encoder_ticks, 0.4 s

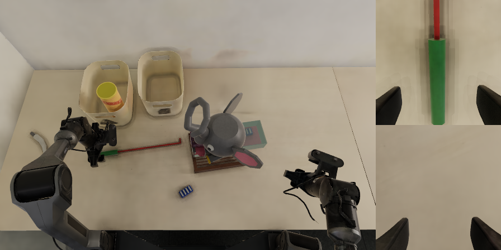R joints -12 53 -35 -2 56 10, 177 -344 161, 30 -14 -94, -40 -92 0, 57. L joints 7 107 -62 -1 48 93, 319 344 51, 1 0 -100, -99 -14 -1, 71. Camera 21 8 915, 42 1 -91, 0 -100 -1
1911,2649,1651,2024,2687,2167,57,2133,3265,1346,2035,2594,3105,71

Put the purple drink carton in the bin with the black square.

1911,2649,1651,2024,2687,2167,56,2006,3160,1479,2053,2473,2959,72
